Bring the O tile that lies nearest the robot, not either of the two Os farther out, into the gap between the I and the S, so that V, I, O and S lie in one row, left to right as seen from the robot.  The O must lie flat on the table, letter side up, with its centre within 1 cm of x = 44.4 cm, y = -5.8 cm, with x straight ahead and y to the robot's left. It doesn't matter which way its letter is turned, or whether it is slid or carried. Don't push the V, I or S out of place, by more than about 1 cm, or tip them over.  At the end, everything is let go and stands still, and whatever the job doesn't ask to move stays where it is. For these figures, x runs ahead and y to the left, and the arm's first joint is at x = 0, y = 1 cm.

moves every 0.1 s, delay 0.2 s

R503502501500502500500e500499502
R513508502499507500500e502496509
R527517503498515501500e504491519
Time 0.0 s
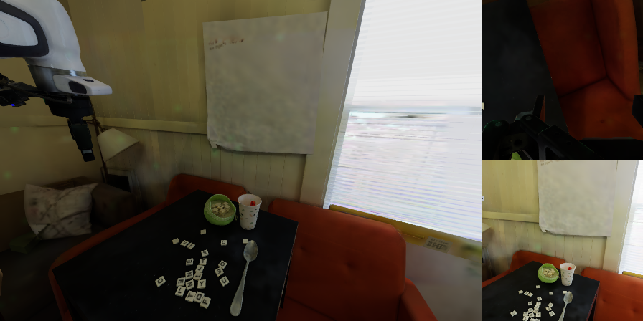C516 R390533358490598517428481566087e375435234

R546528504497523501500e508487532
R563540503495531501500e512482544
R574551499493538501500e519480556
R581560492492543502500e526480564
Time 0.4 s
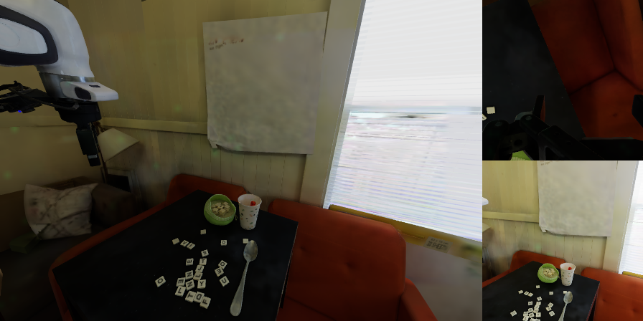C516 R400539358492598517441482579087e376433240

R584567484492547502500e534482569
R583572474492550502500e541486571
R579574465492551502500e547491570
R572575457492550502500e552497567
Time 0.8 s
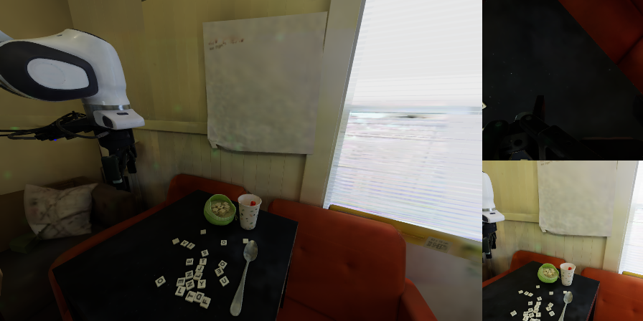C516 R424556354497599513483487598087e383429255

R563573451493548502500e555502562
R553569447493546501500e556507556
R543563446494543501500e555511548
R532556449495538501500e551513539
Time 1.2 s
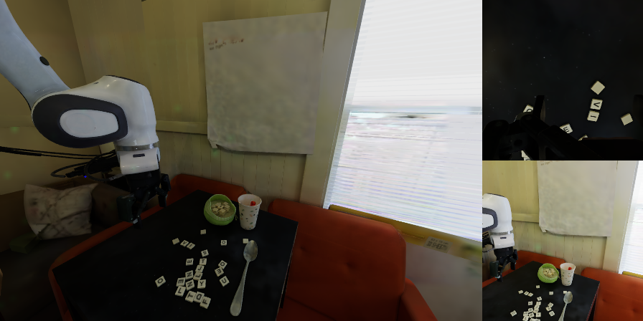C516 R444578339500600506533495594087e397428272

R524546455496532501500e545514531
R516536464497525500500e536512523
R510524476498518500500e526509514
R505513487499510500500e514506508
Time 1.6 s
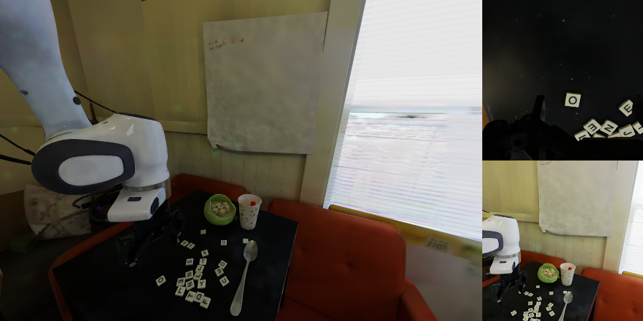C516 R453592324500600501563500577087e410431283

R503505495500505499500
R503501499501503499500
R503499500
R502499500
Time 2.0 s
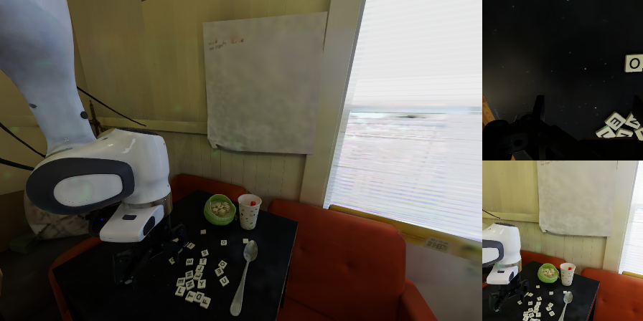C516 R454596321499600500569501572087e414432286

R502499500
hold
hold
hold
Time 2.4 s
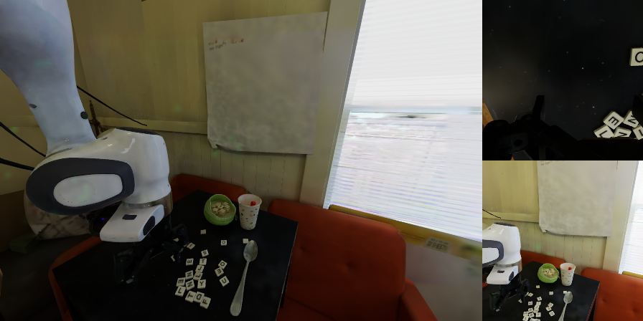C516 R454596322500600500570500572087e414432285

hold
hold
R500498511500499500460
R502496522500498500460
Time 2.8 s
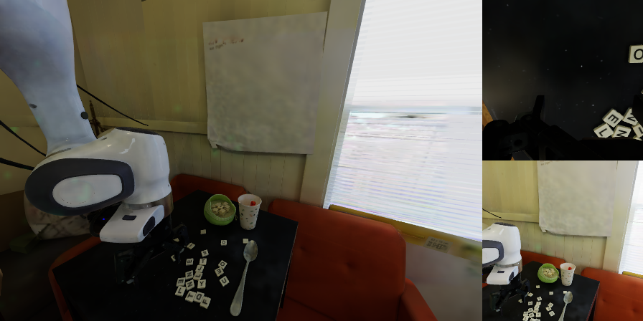C516 R454596321500600500570500571087e414432285

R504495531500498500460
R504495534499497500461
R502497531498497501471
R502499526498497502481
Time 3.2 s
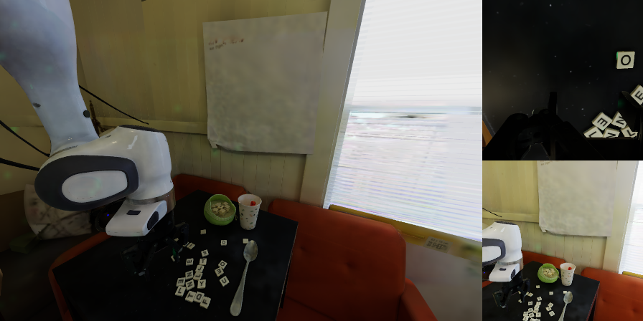C516 R456594327501600502570498572054e414433286

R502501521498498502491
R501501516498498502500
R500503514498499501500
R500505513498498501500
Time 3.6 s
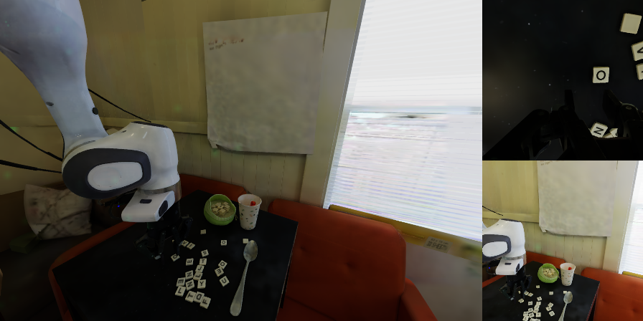C516 R456593333501600502568498573035e414433288

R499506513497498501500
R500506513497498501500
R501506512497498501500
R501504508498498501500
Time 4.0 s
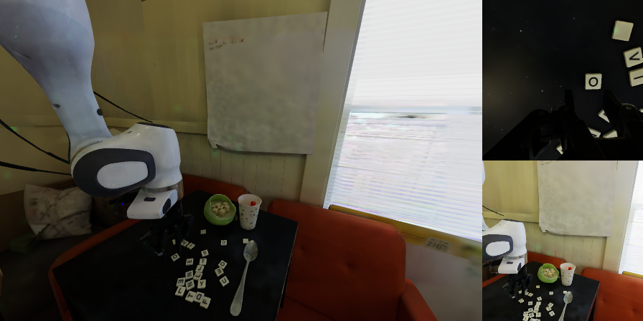C516 R456594336501600502568498573035e415434289

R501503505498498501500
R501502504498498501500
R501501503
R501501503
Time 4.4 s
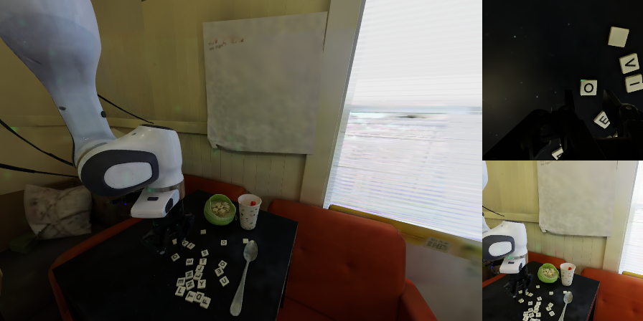C516 R456595337501600502568498573035e416435291

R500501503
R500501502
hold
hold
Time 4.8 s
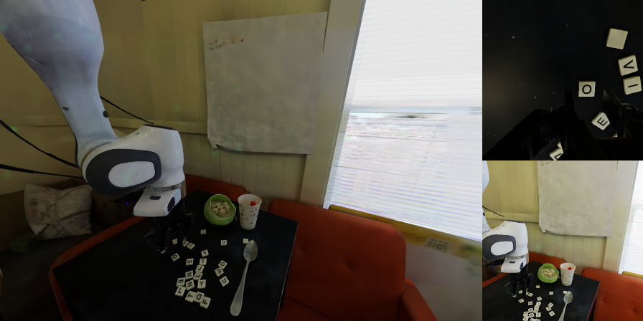C516 R456595338500600501567499574035e416435291

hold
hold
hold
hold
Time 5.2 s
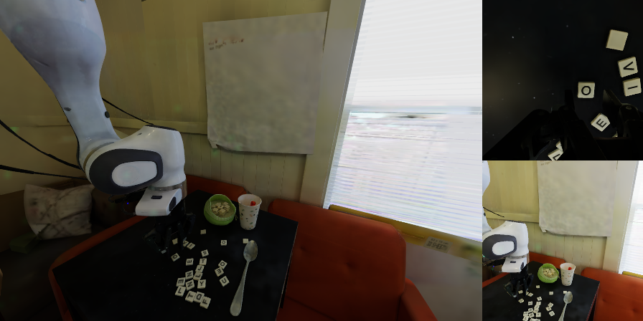C516 R457596338500600500566500575035e417435292

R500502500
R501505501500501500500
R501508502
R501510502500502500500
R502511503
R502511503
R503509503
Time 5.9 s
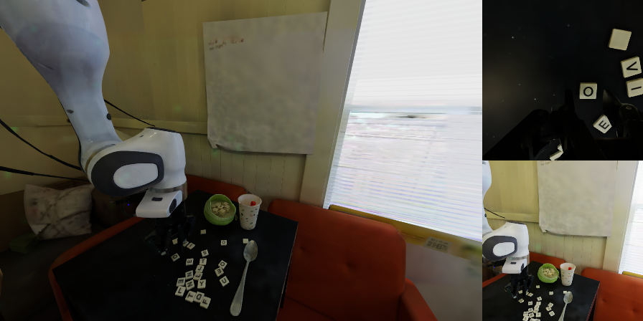C516 R456598338499600499567502574035e418436294

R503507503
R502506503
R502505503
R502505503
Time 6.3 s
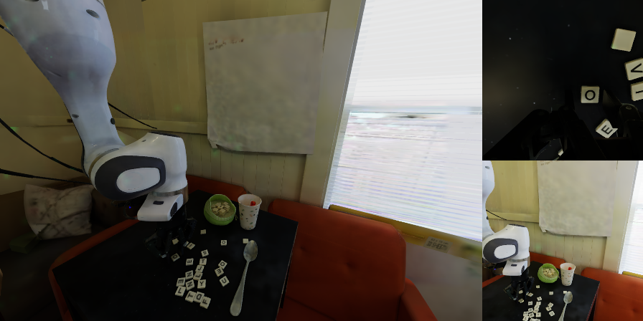C516 R456600338499600498568502574035e419437295

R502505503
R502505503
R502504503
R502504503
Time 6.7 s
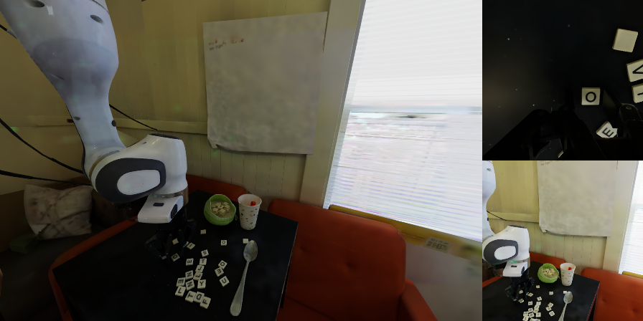C516 R456601338499600498568502574035e420438296

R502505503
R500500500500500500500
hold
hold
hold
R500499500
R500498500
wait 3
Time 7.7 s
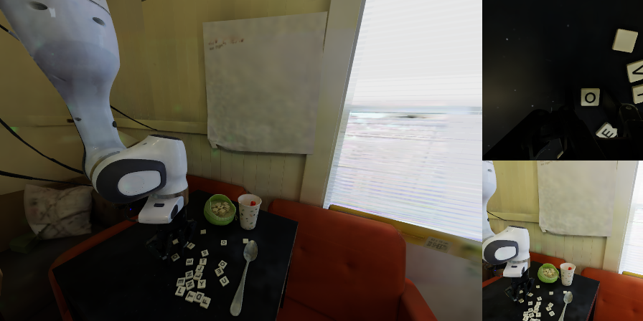C516 R457601338499600498568502574035e420438296

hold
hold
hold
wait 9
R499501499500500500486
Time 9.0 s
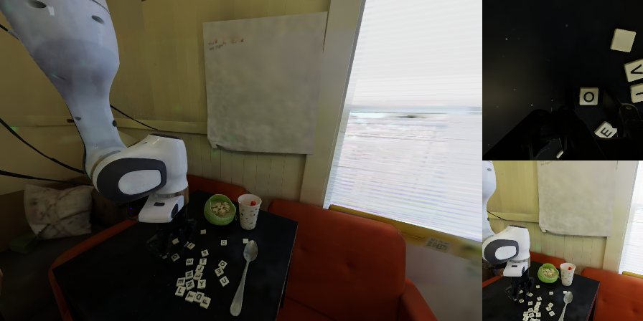C516 R457600338499600498568502574035e420438296

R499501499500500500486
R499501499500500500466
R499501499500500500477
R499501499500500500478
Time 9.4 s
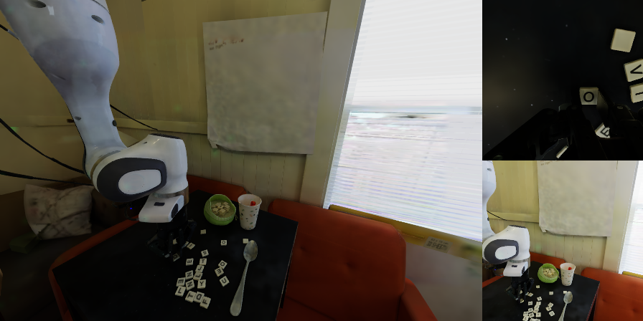C516 R457600338499600498568502574021e420438296

R499501499500500500483
R499501499500500500483
R499501499500500500483
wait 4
R501494500
R503488501500499500490
R515481508501494500490
R526477515501489499490
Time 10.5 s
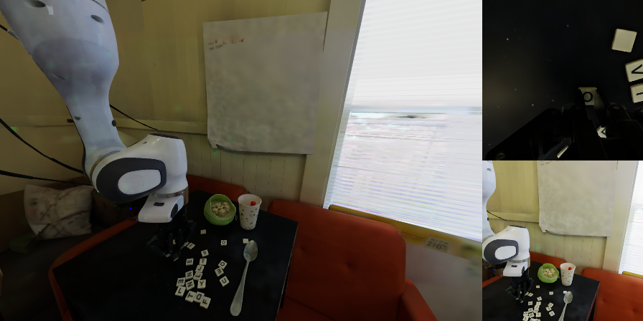C516 R457600338499600498567502574017e419437295

R526479515501489499490
R529487516501489500490
R528495516501488500490
R527501516501488501490
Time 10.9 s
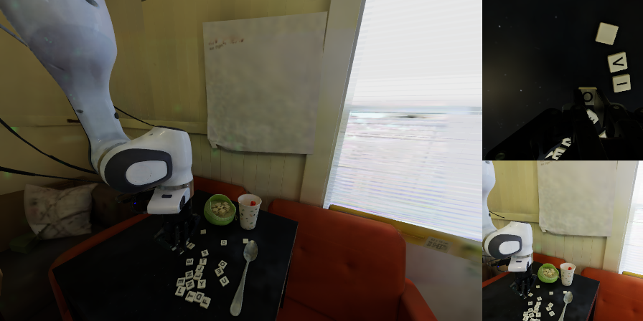C516 R463595341500600499561500579017e419436293

R524504515500490501490
R520509514500491501490
R517512513500491501490
R514514512500492501490
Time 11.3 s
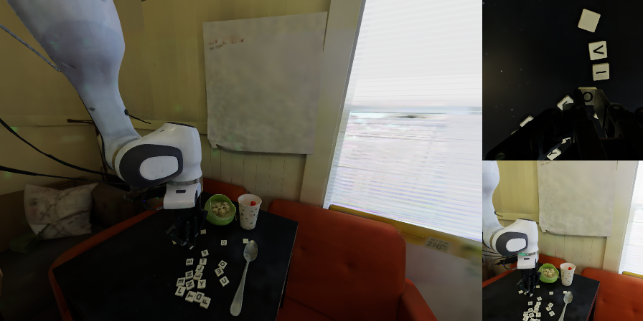C516 R468594343501600500554500584017e421437293

R513513511500492501490
R512513510501494501490
R510513510501496500490
R509512509501497500490
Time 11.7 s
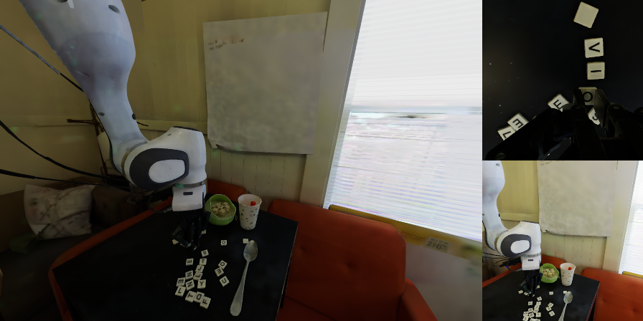C516 R469597344500600499550501586017e423439295

R509512509501497500490
R509509509
R509507509
R509505509
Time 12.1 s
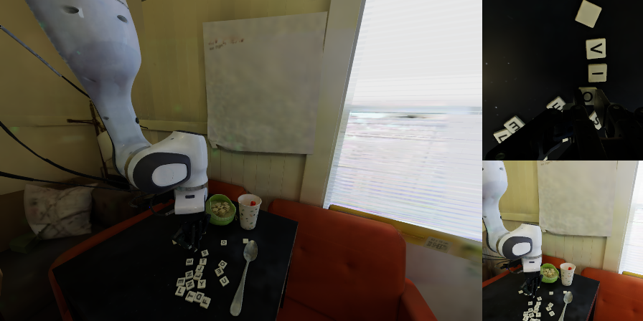C516 R469599344499600498550502587017e424440296

R509504509502498499490
R509504509502498499490
R508504507
R505504504
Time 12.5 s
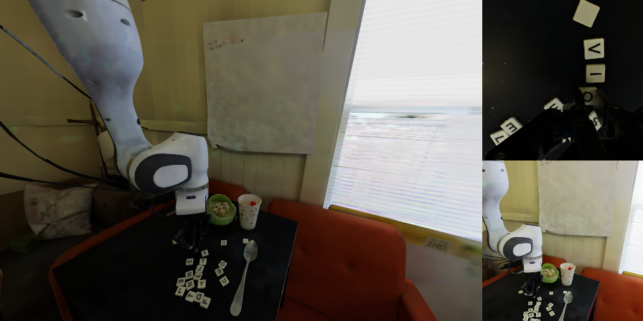C516 R470599345500600499549501587017e425441297

R503503502
hold
hold
hold
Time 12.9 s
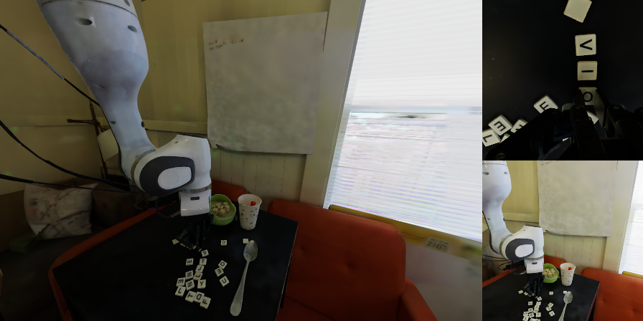C516 R472600346500600500548500588017e427442298

hold
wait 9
R498499500500500500514
R498499500500500500510
R498499500500500500510
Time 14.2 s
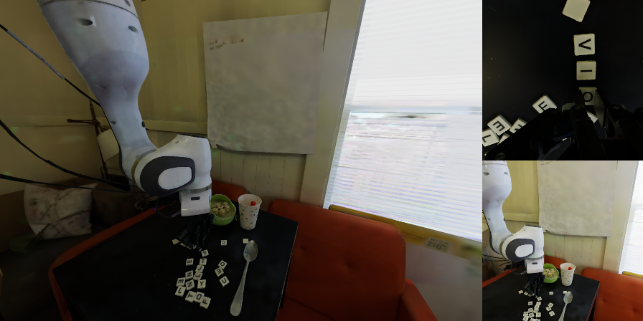C516 R471600346500600500548500588020e427442298

R499498500
R501495499
R501492499
R501484499
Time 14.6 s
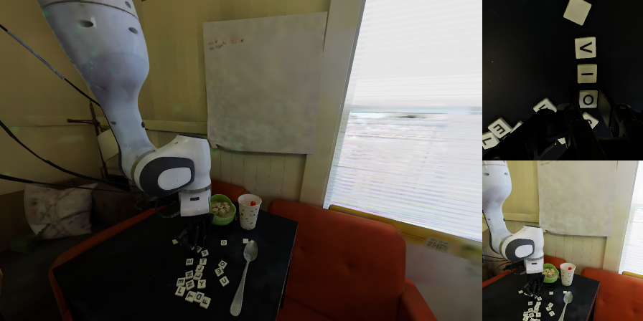C516 R471600346500600500548500588027e426441298

R501476499
R501460499500500500540
R499447497499500501540
R498436495499499501540
R497431493499499500540
R496437492499499500539
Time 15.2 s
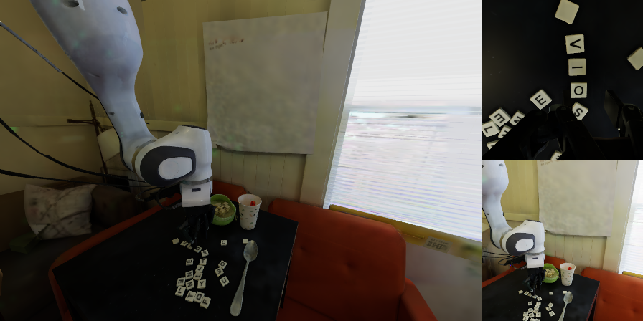C516 R472591348500600501548499587048e421438293

R494445491499500500529
R494463491499500501520
R494478491499500501511
R495489492
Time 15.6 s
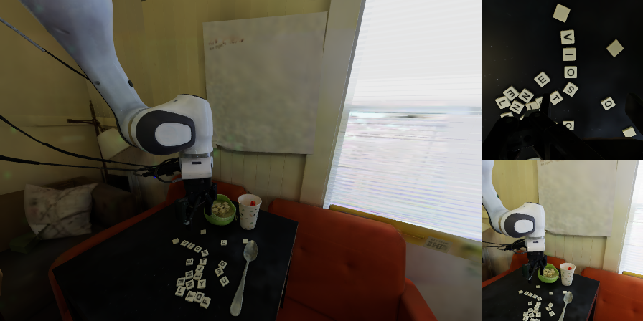C516 R472575348501600501548499588086e413432285

R496494492
R497494493
R498494494
R498493496
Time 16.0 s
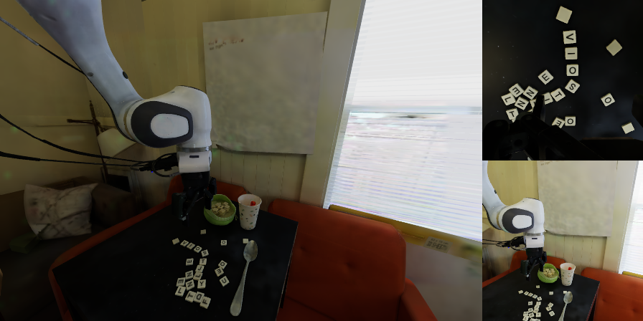C516 R472574347500600501548499588087e410431283

R498494497
R498496498
R499498499
hold
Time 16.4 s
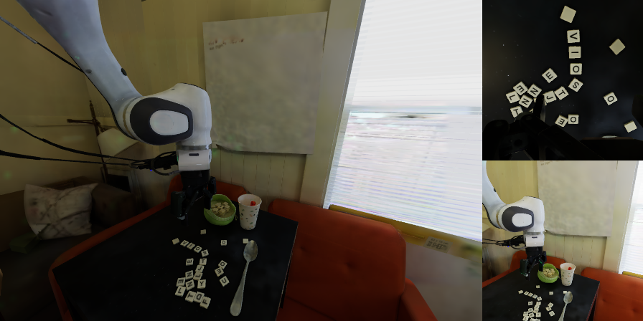C516 R471573346500600500548500588087e410430282

hold
hold
hold
hold
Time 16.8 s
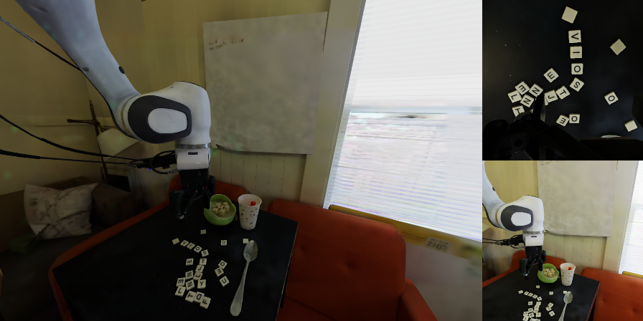C516 R471572346500600500548500588087e409430282

hold
hold
hold
hold
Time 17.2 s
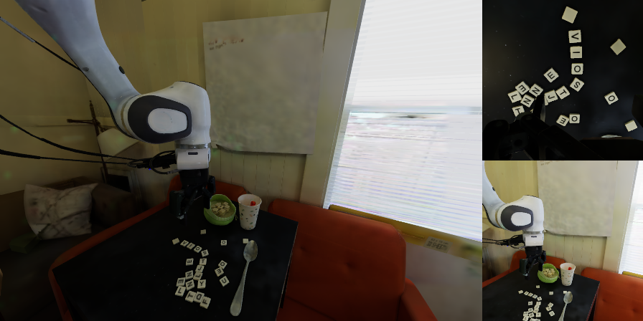C516 R471572346500600500548500588087e409430282

hold
hold
hold
hold
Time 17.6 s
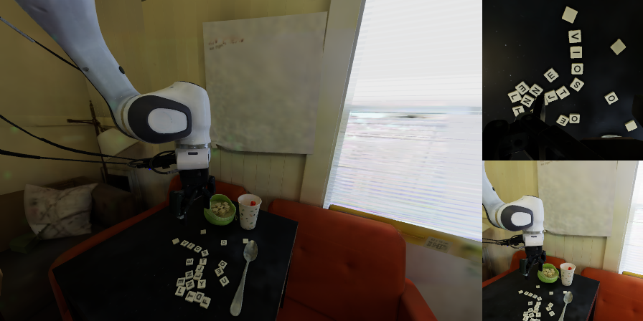C516 R471572346500600500548500588087e409430282

hold
hold
hold
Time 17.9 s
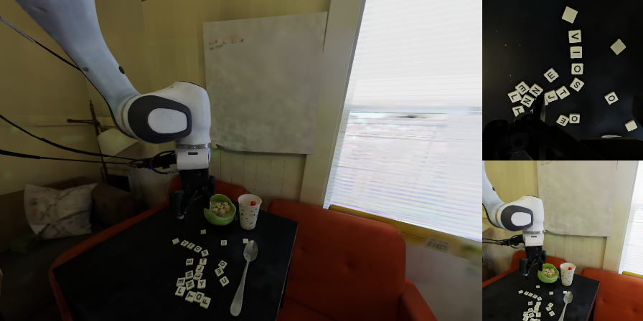C516 R471572346500600500548500588087e409430282

hold
hold
hold
hold
R501500501
done
